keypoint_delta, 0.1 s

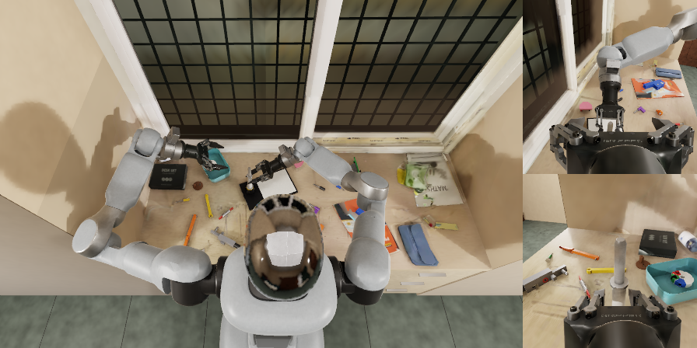R -80 1174 660, -85 49 -21, -24 0 97, 36. L -156 965 642, 85 51 14, 21 -8 -97, 102. Camera 1309, -2 86 50, 100 2 0

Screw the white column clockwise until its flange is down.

R498502505501502504502502494 L500500500
